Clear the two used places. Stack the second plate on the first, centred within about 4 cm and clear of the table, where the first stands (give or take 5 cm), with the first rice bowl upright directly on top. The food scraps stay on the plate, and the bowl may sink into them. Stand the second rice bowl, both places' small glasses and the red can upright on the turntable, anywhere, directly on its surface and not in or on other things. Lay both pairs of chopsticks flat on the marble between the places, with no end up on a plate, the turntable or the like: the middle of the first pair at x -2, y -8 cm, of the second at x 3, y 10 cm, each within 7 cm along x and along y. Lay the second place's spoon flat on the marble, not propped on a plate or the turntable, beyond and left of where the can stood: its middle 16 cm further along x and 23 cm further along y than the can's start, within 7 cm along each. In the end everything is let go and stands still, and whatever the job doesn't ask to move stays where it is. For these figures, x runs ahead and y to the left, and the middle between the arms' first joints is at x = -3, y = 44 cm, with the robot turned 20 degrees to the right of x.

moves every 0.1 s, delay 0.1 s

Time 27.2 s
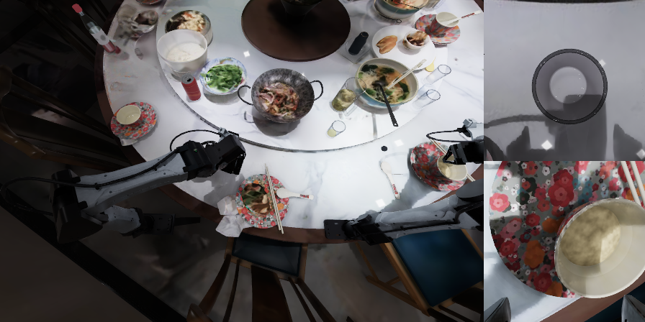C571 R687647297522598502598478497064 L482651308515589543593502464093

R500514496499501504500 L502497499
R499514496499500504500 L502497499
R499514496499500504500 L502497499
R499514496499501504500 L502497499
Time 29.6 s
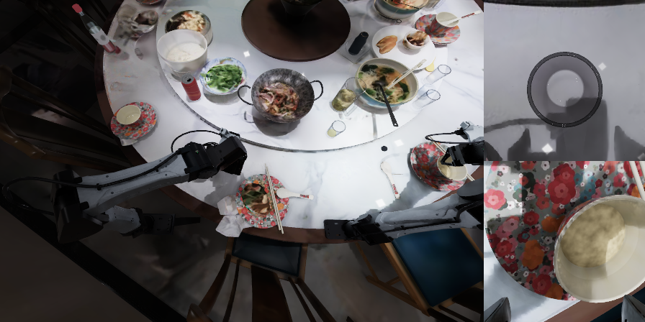C571 R687650296520598500598480497064 L482651308515588545593502464093

R500503500 L500498500
R500502500 L500498500
R501513499 L502505504
R503523497 L504513507
R504535496 L505525512
R505541496 L504537515498500503500
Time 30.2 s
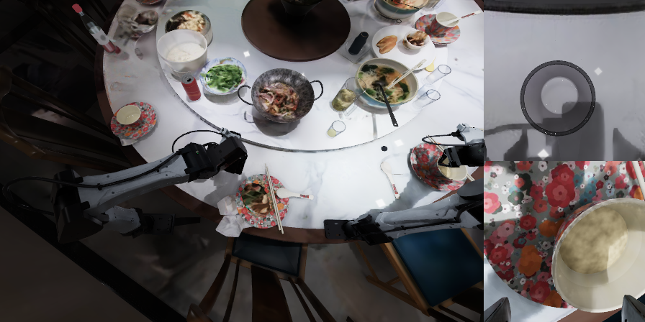C571 R689655296521598501598479496064 L485651309518587546593499464093

R502531497 L500536511497501505500
R501528498 L497538511496501506500
R504526501 L499535512497501504500
R504526500 L500535511497502504500
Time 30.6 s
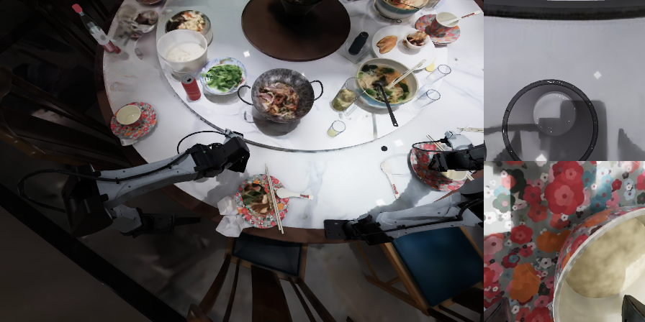C571 R690665295521598500598479497064 L487658313519586547594499465093

R501525498 L497534508496502505500
R500515499500500502495 L497526505496502505495
R499507501501500501495 L497519503496502504495
R499503501501500501490 L497516502497501503490
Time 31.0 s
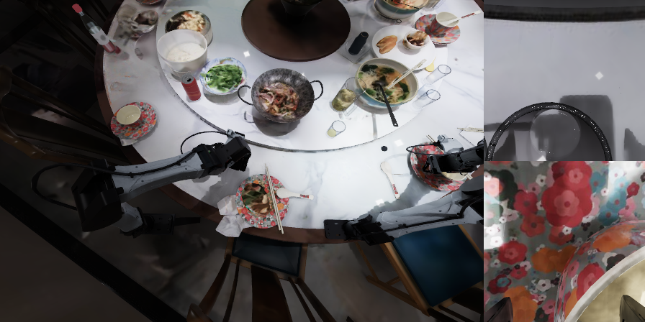C571 R691672295520598500598480497060 L487664315517586547594500465090

R499502501501500501490 L497514502497501503490
R499501501501500501490 L497514502497501503490
R499501501501500501490 L496514502497501503490
R499501501501500501490 L496514502497501503490
